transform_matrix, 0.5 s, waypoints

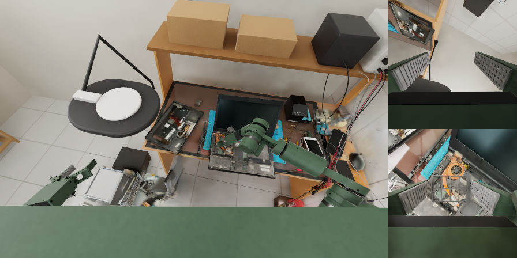R 567 -171 77, 33 17 -93, 46 -89 0, 79. L 374 434 230, 84 -1 -54, -15 96 -25, 85. Base. Camera 117 0 866, 56 0 -83, 0 -100 1
right matrix: 0.825 0.457 0.332 0.567 0.423 -0.889 0.174 -0.171 0.375 -0.003 -0.927 0.077; gripper: 0.079
left matrix: -0.514 -0.153 0.844 0.374 -0.295 0.956 -0.006 0.434 -0.806 -0.252 -0.536 0.230; gripper: 0.085
base: 0.000 0.000 0.000

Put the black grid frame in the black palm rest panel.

right matrix: 0.825 0.458 0.331 0.566 0.423 -0.889 0.176 -0.170 0.375 -0.005 -0.927 0.077; gripper: 0.075
left matrix: -0.512 -0.153 0.845 0.374 -0.295 0.955 -0.006 0.434 -0.806 -0.253 -0.535 0.230
base: 0.009 0.023 0.050
